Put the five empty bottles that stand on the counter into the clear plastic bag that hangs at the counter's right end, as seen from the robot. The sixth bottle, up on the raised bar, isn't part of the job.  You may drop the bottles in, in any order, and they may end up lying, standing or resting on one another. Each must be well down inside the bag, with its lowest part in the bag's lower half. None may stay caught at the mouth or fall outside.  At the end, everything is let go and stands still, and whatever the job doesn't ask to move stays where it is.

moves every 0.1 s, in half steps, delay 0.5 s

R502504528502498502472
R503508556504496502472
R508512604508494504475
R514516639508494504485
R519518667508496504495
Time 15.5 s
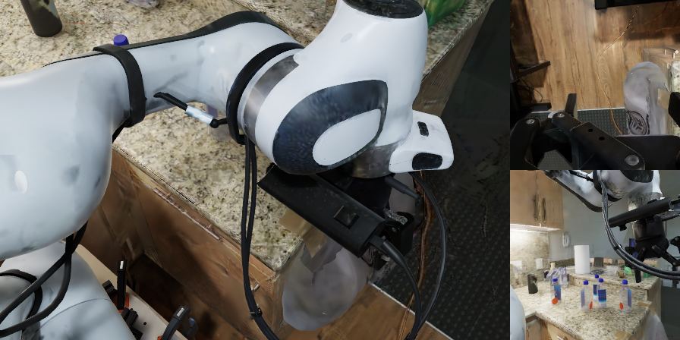C555 R534652327507599484431516571088e426572277

R524520681508496506500
R528522687508496506500
R530522689508496506500
R530524689508498506500
R530524691508498506500
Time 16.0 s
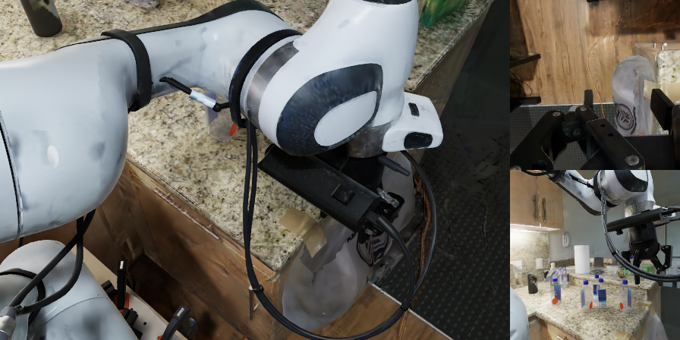C555 R533655339506599488428513568059e431571280

R528524691508498506500
R528526691508496506500
R528526693508496508500
R528528693508496508500
R530528683506498506500
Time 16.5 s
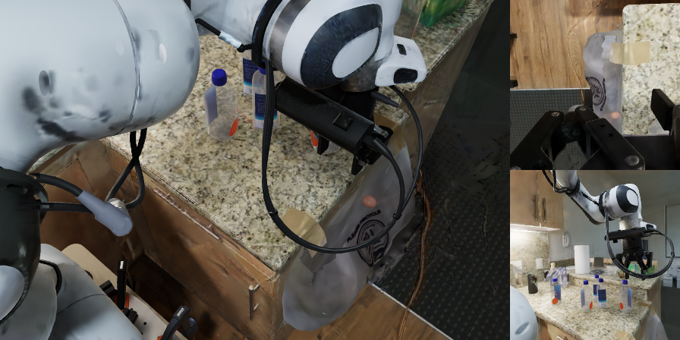C555 R535659371504600494425507566060e446567295

R529528671
R526522641
R520516613
R514506573
R510496542
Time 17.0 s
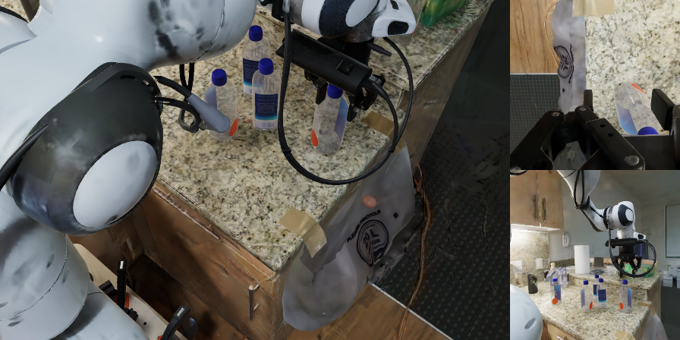C555 R537665403501600498422502563060e461570314

R505490520
R501486510
R498488506
R498494504
hold
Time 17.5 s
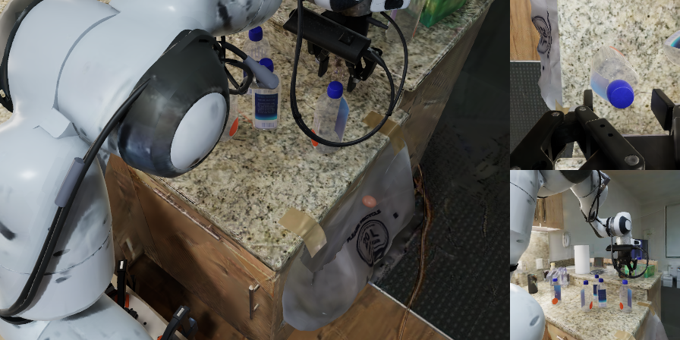C555 R540670424501600500422501562060e470577329

R498506500
R498506500
R498504500
hold
hold
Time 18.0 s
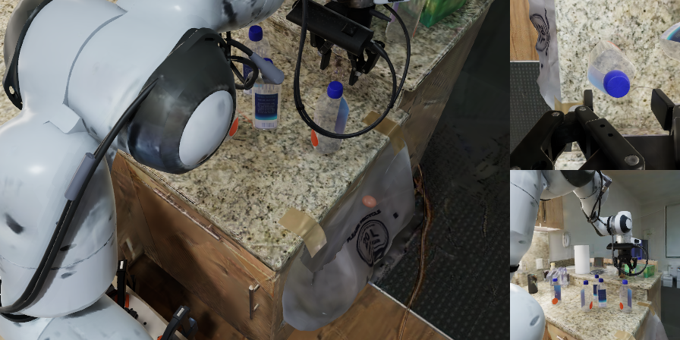C555 R541668426500600500422500563060e472578331

hold
R500516500
R500532500
R502550500
R502562502
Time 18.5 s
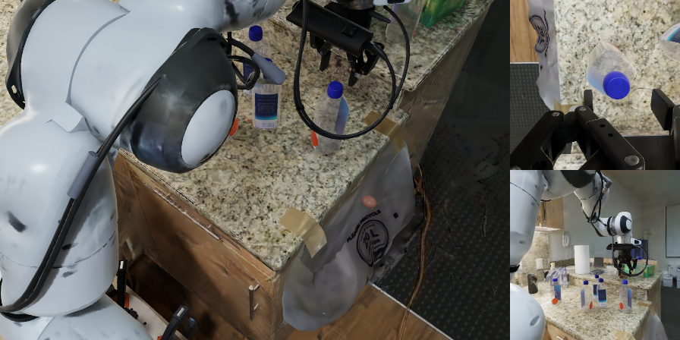C555 R541669426499600499422500563060e472578331

R502562502
R502556500
R500536500
R500520500
R500508500504500496493
R500504498504500496493
R500504498504500496495
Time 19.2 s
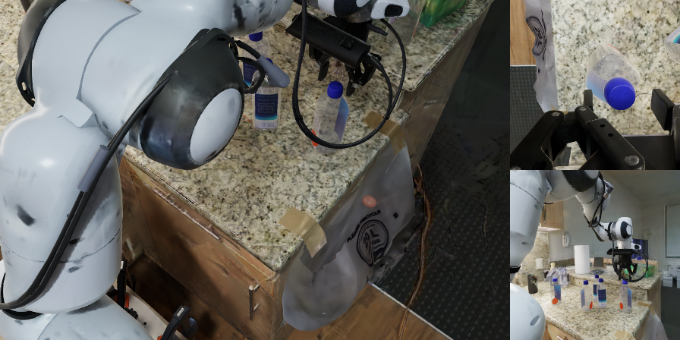C555 R541677426498600498422500563060e473579333

R500504496
R498502494
R498498492
R498494492
R498494494
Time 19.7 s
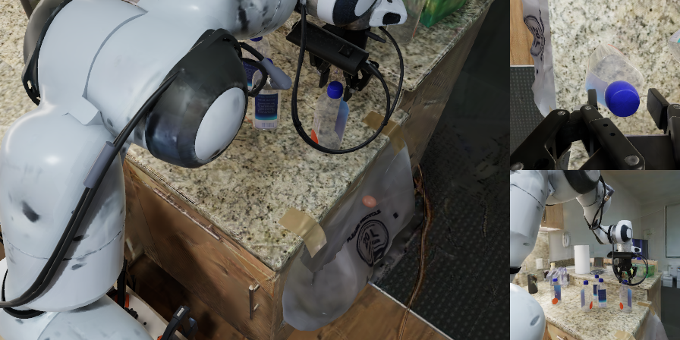C555 R541680427499600498423500563053e474580334

R500494496
hold
R502500500500500500460
R502502500500500500460
R502504502500500500460
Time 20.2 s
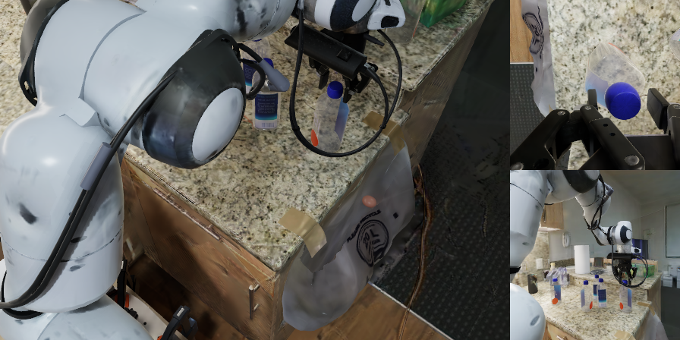C555 R541681427500600500423500563053e474580333

R502502502500500500460
R502502502500500500468
R502502502500500500468
R502502502500500500468
hold
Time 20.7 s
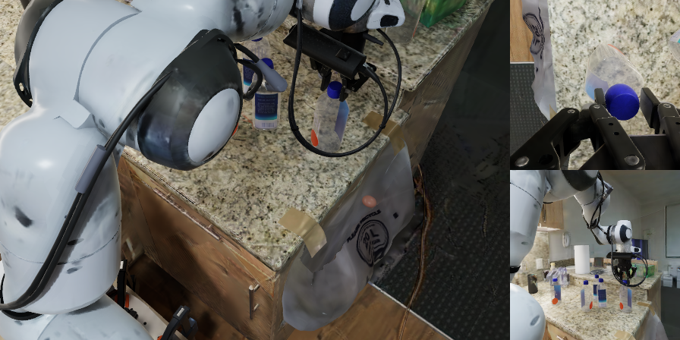C555 R540680426500600500423500563036e473579333

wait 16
R506480500
R510460497
R526444493
R539434486
R565438474
R584448467
R616466460496496502490
R636480457496496504490
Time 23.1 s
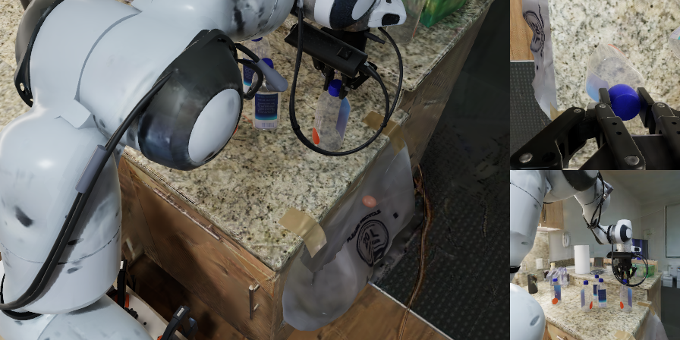C555 R542678427501600501423500564031e474579333

R642498460496494504490
R638508466496494506490
R611522478498494506490
R586530489498494506490
R552542499500494506490
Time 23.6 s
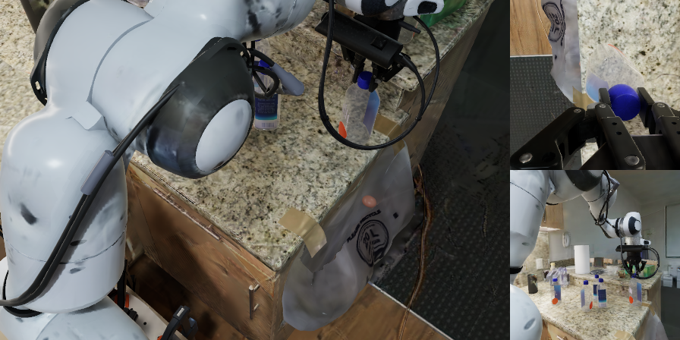C555 R559671421502600501424501565031e479582333

R530550506500494506490
R511568509502494506490
R501584514504494504490
R497582512504494504490
R491578511504496504490
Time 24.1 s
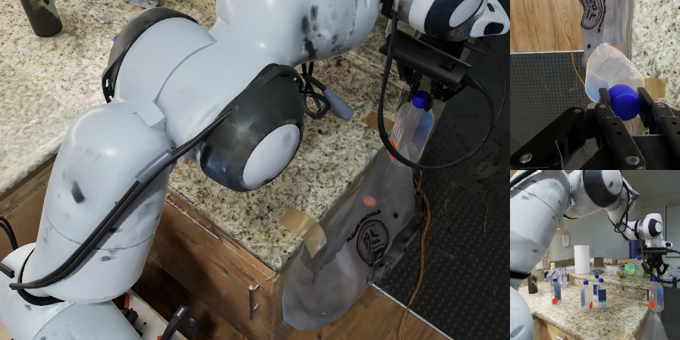C555 R580676414503600499424502565031e489590337

R488544507504496504528
R488514507504496502528
R486490507504496502528
R486480505504496502521
R486480505504496502512
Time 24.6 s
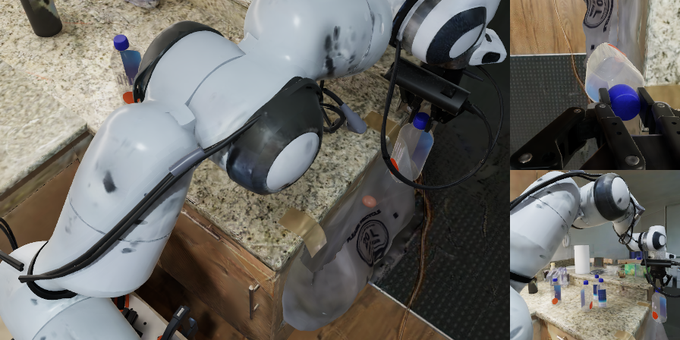C555 R584693415501600498424502565031e494597340

R486480503504496502500
R488480503504496502500
R488486499
R490492495
R492500492
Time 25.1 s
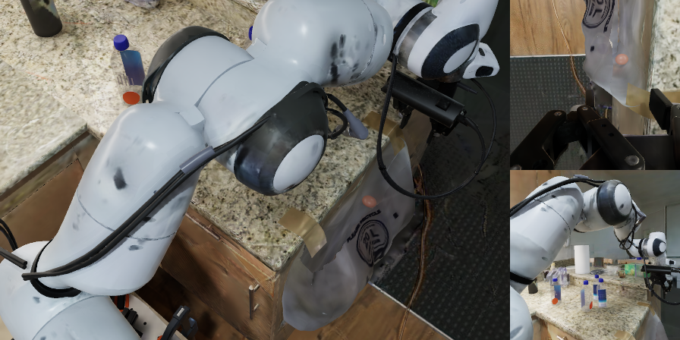C555 R584699416501600498424502565059e496599342

R496502492
R498504496
hold
hold
R504500502
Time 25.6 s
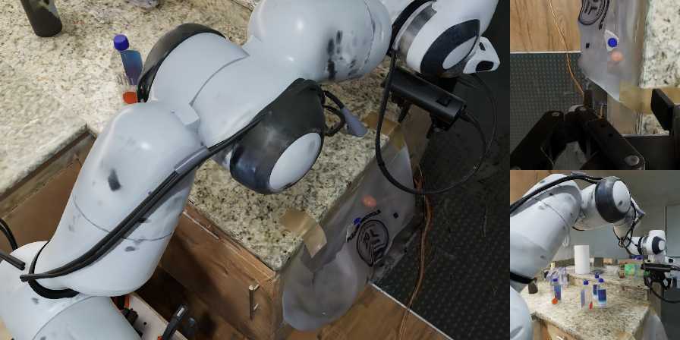C555 R583696417500600500423500563060e495598341

R504500502
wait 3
R480482509
R461466516
R423440528
R394420532
R364410535
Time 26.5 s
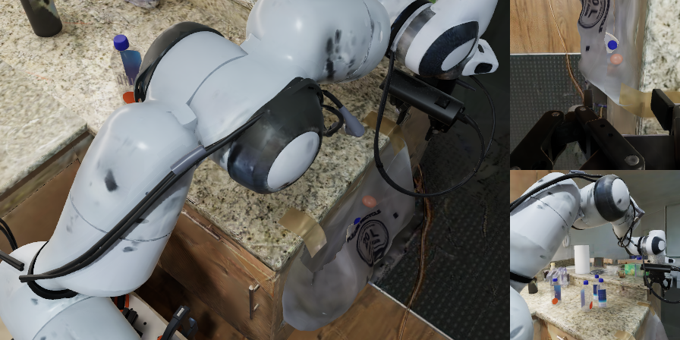C555 R582696416500600500423500563060e494597341

R346408534496504502500
R335416531496504504500
R333424529494506502500
R335440527494506502500
R335450529492506500500
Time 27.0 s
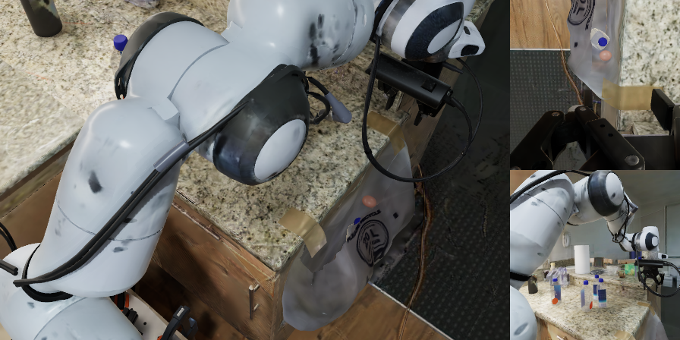C555 R574689422501600502421500562060e489592340

R335464529492504498500
R337472531492504498500
R351482528492504498500
R365490523492504496500
R399496513492504496500
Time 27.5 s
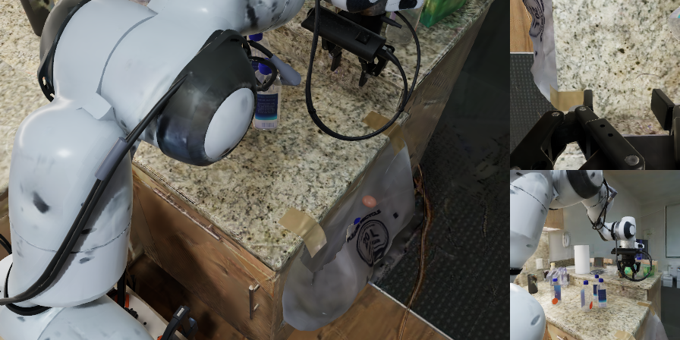C555 R544674433499600503422497562060e475582336

R424500508494506496500
R460500498494506496500
R488498493496506494500
R504496492496504494500
R508496492496504494500
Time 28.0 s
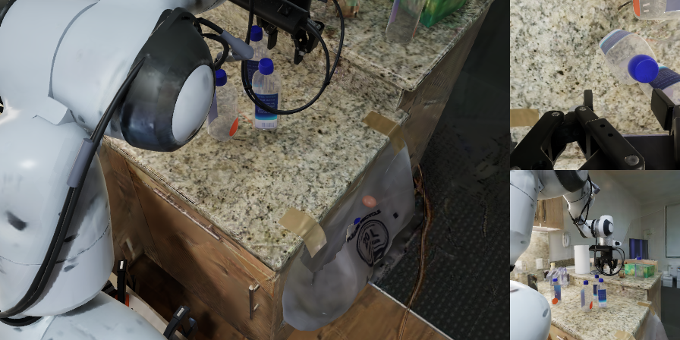C555 R514670442498600503421497562060e466577334

R508496494496504494500
R508496494496504494500
R504496494
R500496496
R500498496
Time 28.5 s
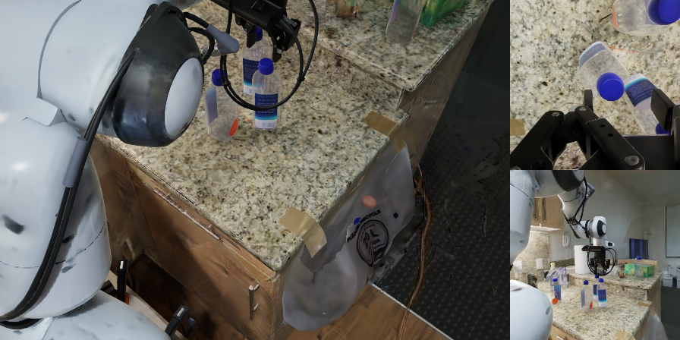C555 R506670444498600502422497562060e463577334

R500498496
hold
hold
hold
hold
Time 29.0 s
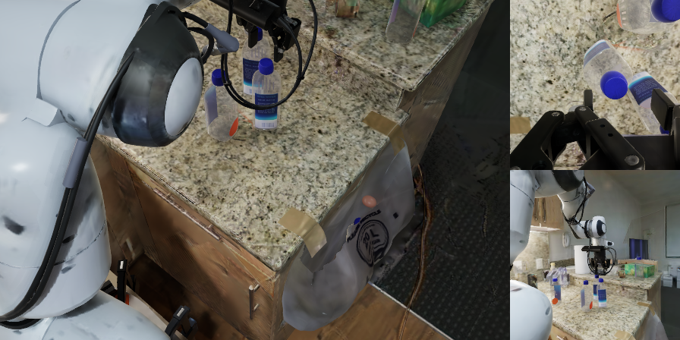C555 R506670443500600500423500563060e463577333

hold
R502516504
R504532504
R504548504
R506562506
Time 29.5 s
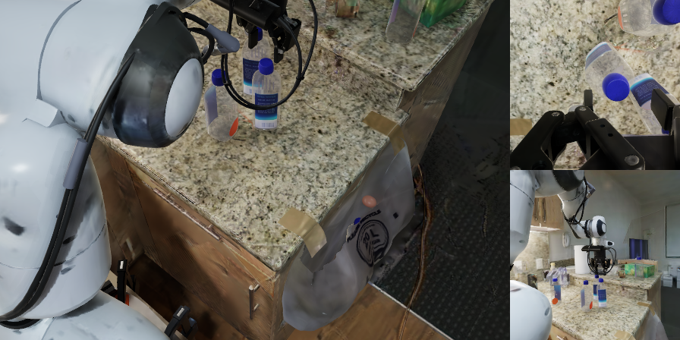C555 R506670442500600500423500564060e463577333

R509564512
R509560514
R507544514
R507528514
R507516514506500498493
R507512514506500498493
R507512512506500498495
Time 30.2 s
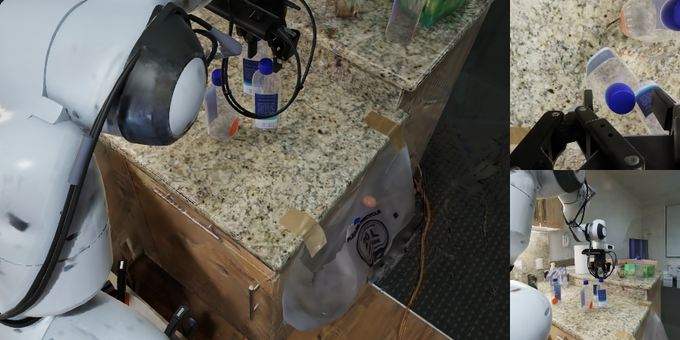C555 R506676441499600498423501564060e464577334

R507512512
R504510508
R504508506
R502506504
R502502502
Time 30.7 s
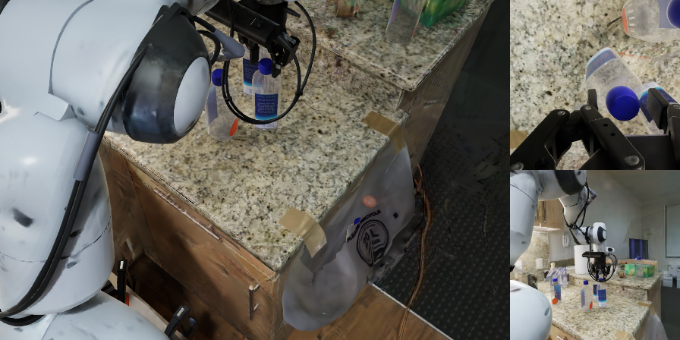C555 R506679442499600498423501564053e465578336

hold
hold
R502500500498500500460
R502500500498500500460
R502498500498500500460
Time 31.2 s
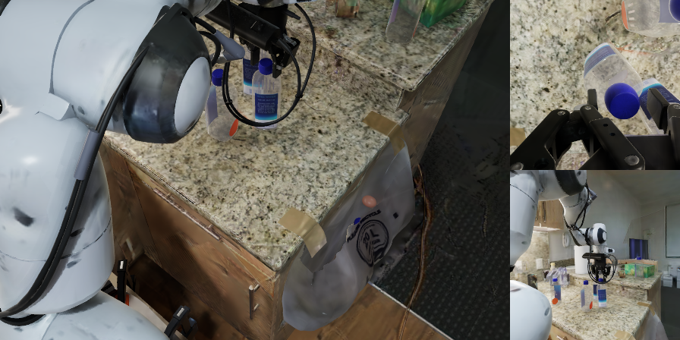C555 R507680443500600500423500564053e465578336

R500498500500500500460
R500498500500500500468
R500498500500500500469
R500498500500500500469
hold
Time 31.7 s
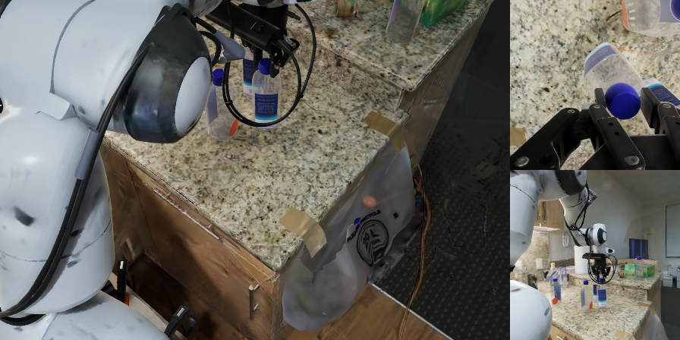C555 R507681443500600500423500564036e465578336

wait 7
R500476500
R502452498
R511436489
R521428479
R542436462
R559448451
R588468431
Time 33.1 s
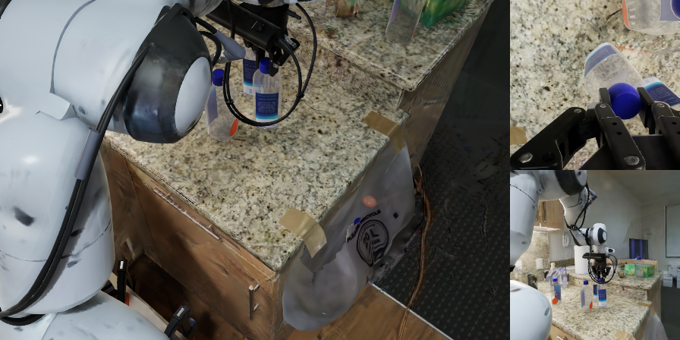C555 R508680443501600501423500564031e465578336

R610482418498496504490
R625492409498496506490
R629498403498496506490
R627498405500496506490
R625498409500496506490
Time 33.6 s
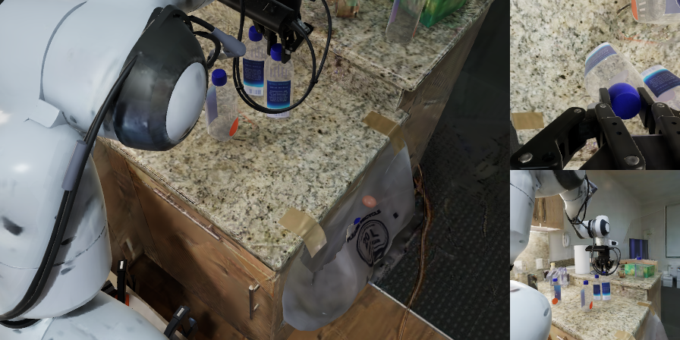C555 R515669440502600501424501565031e465577333

R623500413502496508490
R624500417502496508490
R616512428502496508490
R609522438502496508490
R586540457502496508490
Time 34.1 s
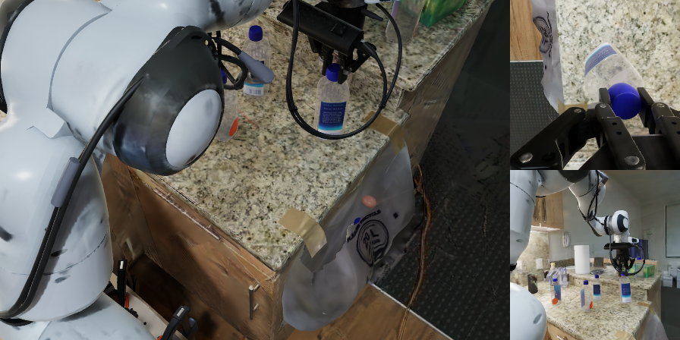C555 R541667423503600499424503565031e470576329

R566552470502496506490
R543568488502496506490
R528580500504496504490
R515600511504496504490
R505618514506496504490
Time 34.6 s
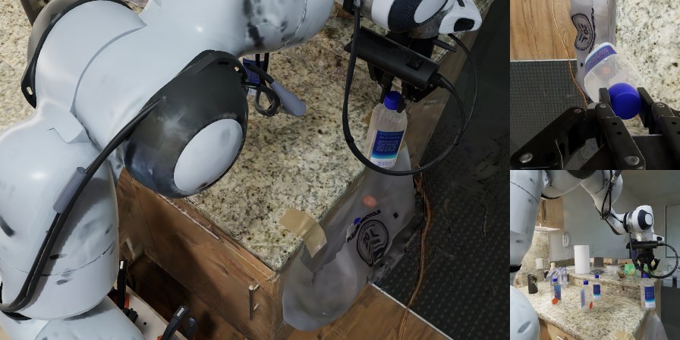C555 R565668405503600499424503565031e476578327

R499616512506498502490
R495606510506498502490
R492568508506498502529
R490536509506498502529
R491512511506498502529
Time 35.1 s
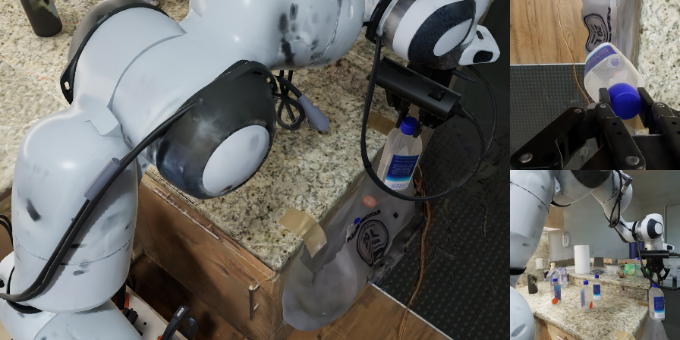C555 R573681402501600497423502564031e482582330

R490502509506498502521
R490502509506498502512
R490502509506498502500
R492502504506498502500
R492502500
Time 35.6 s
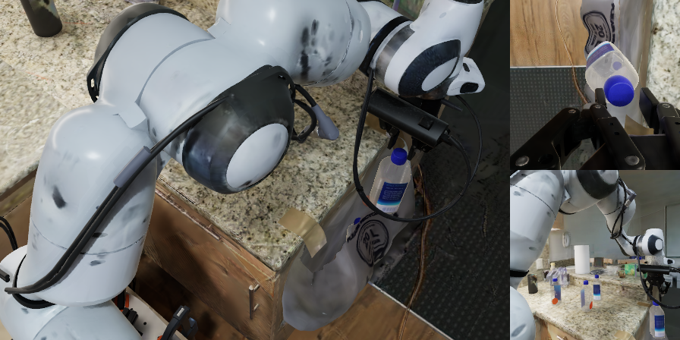C555 R573696402501600497423503564043e486586334

R494502496
R496498494
R498496494
R498496496
hold
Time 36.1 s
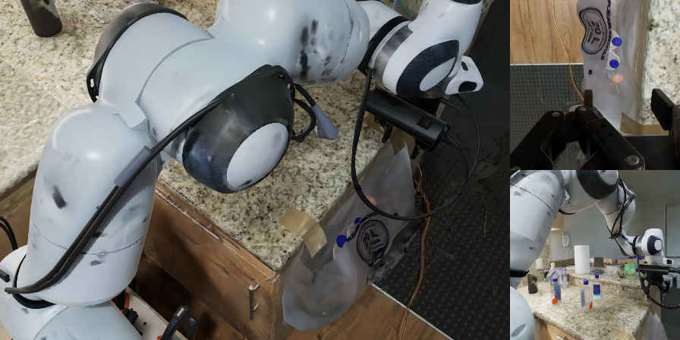C555 R573696404501600499423501564060e486586334

hold
hold
hold
hold
hold
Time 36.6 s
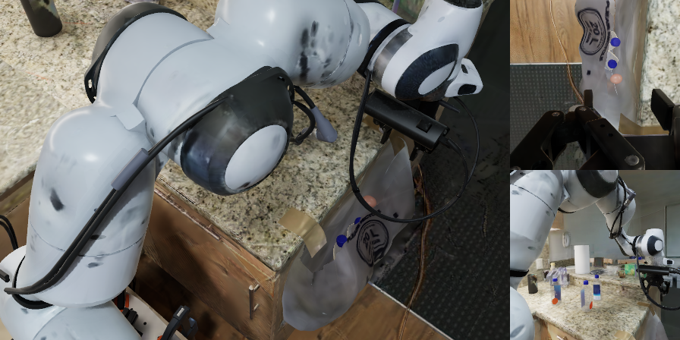C555 R572696403500600500423500563060e486585333

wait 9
R485488519
R466474534
R435452562
R410432583
R389418596
R377412599
R377416597494504500500
R379422593492504500500
R383432592492504500500
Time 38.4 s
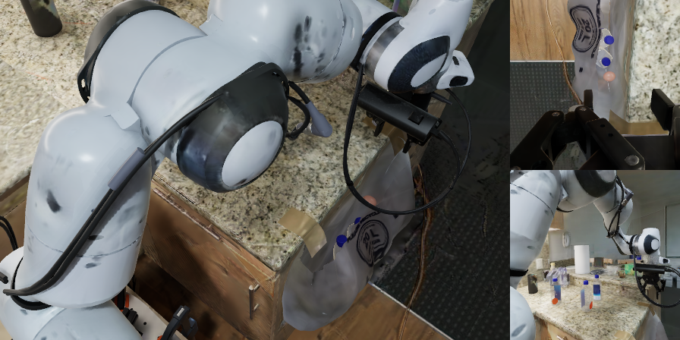C555 R567694408500600501422499562060e484584333

R385440594492504498500
R387448596492504498500
R387454600492504496500
R387464604492504496500
R388476610490504497500
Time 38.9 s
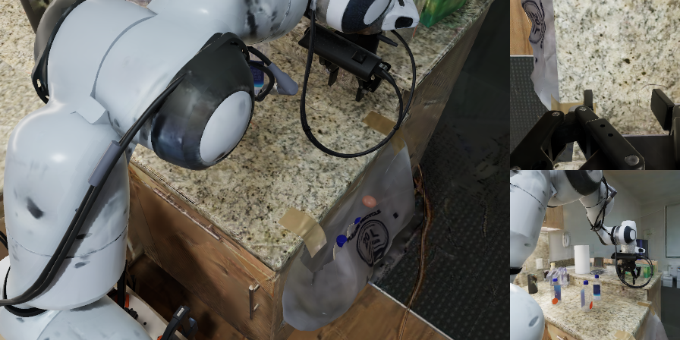C555 R541679432499600503422497562060e474581335

R398490606490504497500
R409498603492504496500
R434504584492506496500
R455506565492506496500
R482506539492506496500
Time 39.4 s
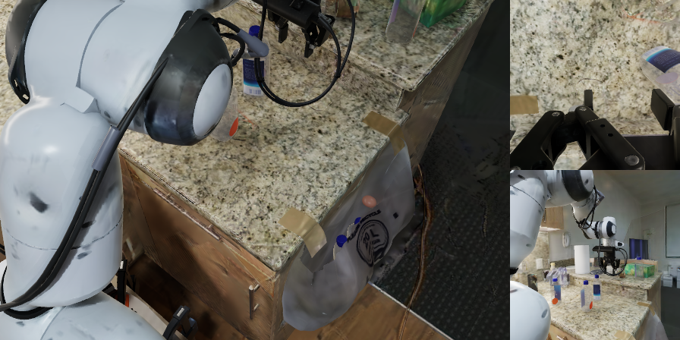C555 R519670450499600504421496562060e469582340

R499502520492504496500
R510500507492504496500
R512498499492504496500
R510498497492504496500
R510498495494504494500
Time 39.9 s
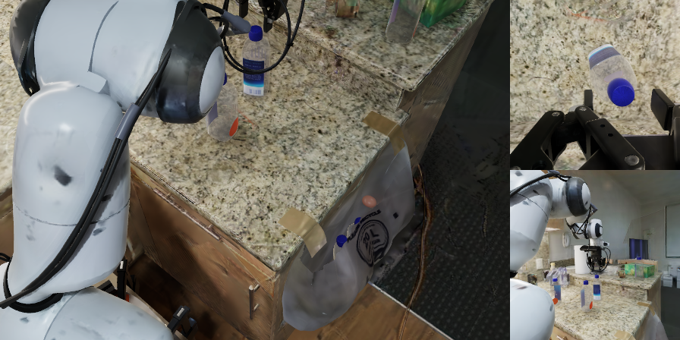C555 R501669466498600503421497562060e467588349

R508500500494504496500
hold
hold
hold
hold
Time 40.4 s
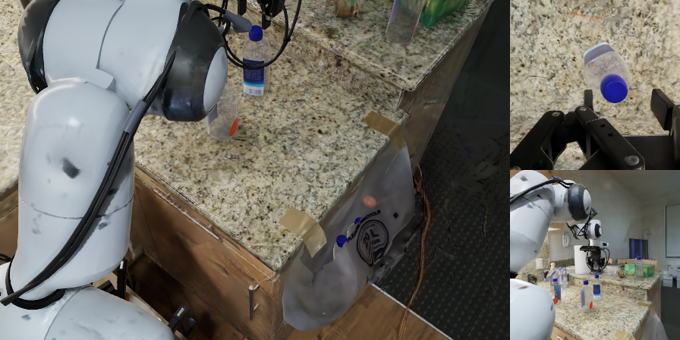C555 R501669468498600502422498562060e467591352

hold
hold
R500498496
R500498496
R500498496
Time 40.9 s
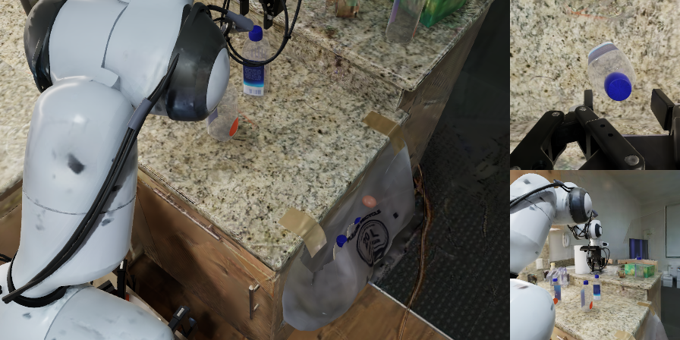C555 R502670468500600499423500564060e468592353

R500498496
R500498496
R500498496
R500498496
R500498496
R500498496
R500498496
R500498496
R500500496
R500500496
R500502496
R500518498
R500536500
R500550502
R502558508
R503556514
R503552518
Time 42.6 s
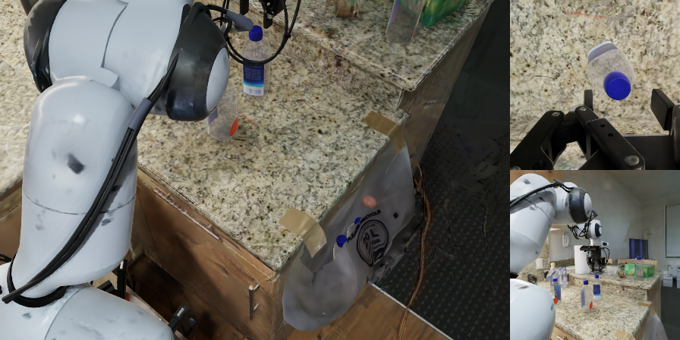C555 R502670468500600499423500564060e468592353

R505538520506500498500
R505526520506500498500
R505516520506500498493
R505510520506500498493
R505510520506500498495
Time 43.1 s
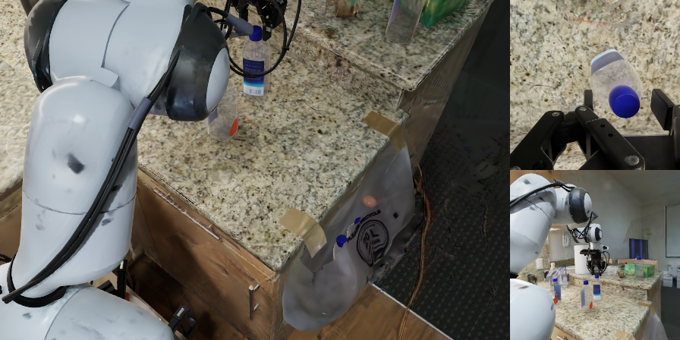C555 R501677466499600497423501564060e468592354

R505510520
R505510516
R503508512
R502506508
R500502504
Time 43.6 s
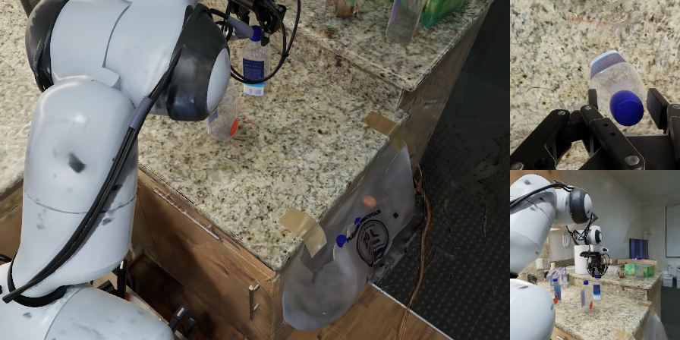C555 R501679466499600498423501564052e468593354

hold
hold
R500496502500500500460
R500496502500500500460
R500496502500500500460
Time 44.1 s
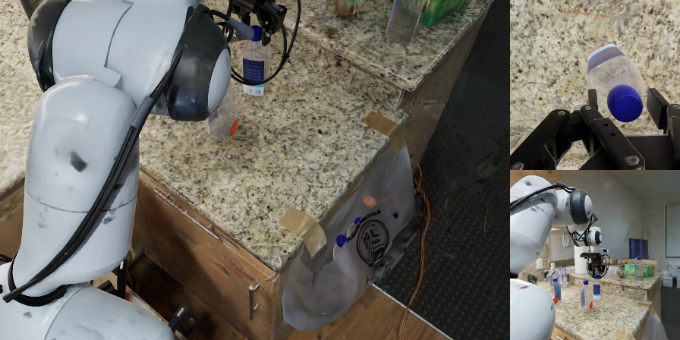C555 R502681468500600500423500564052e468593354

R500496502500500500460
R500498500500500500468
R500498500500500500469
R500498500500500500469
hold
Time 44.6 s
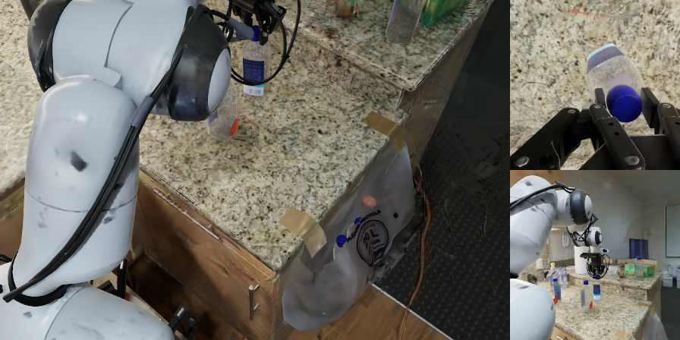C555 R502681468500600500423500563035e468593354

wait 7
R502476496
R502452494
R511436481
R518426467
R537436440
R554448417
R574468384
R586486357496496504490
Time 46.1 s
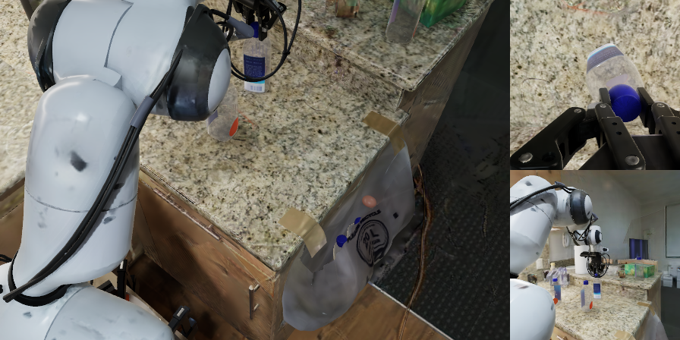C555 R502678469501600501423500564031e468593354

R593496339498496506490
R591500333500494506490
R587500335502494506490
R583500337504494506490
R579500339506494506490
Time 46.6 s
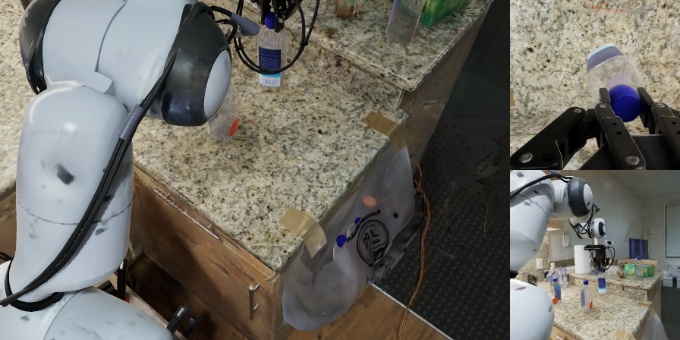C555 R512668460502600500424502565031e469588348

R580502343506496506490
R580502345508496504490
R580502349508496504490
R575510360508494504490
R571516368508494504490
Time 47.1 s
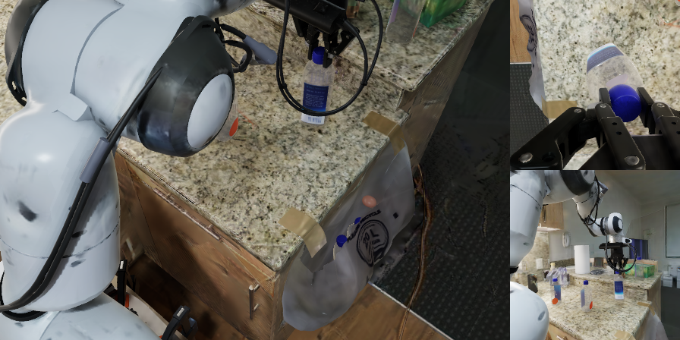C555 R535667432502600497424504565031e471579334

R554530395508494504490
R540544418508494504490
R519562447508494504490
R504576468508494502490
R493600488508496502490
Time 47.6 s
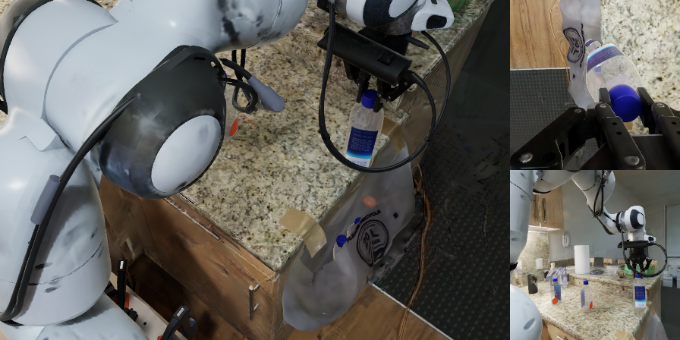C555 R555667404501600496424503565031e471575324

R488622501506496502490
R488622505506496504490
R488612507506496504490
R488574509506496502529
R490538509506496502529
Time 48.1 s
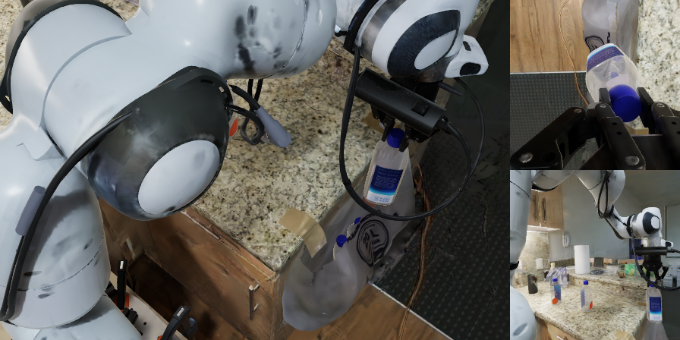C555 R563676390501600497424503565031e473574321

R490512509508496502529
R490500507508496502521
R490500507508496502512
R490500505506496502500
R490500501506498502500
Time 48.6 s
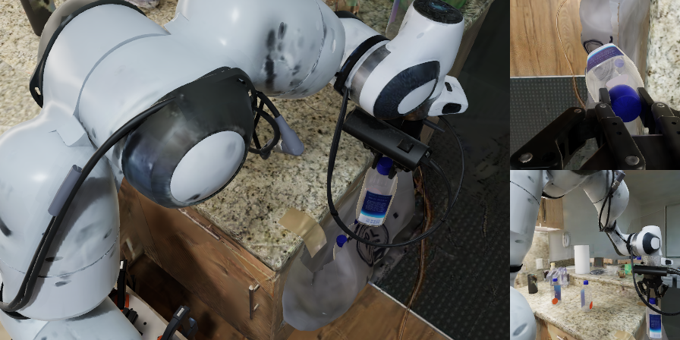C555 R563696389500600497424503564039e477577325

R492500498
R494500496
R496498494
R498498496
hold
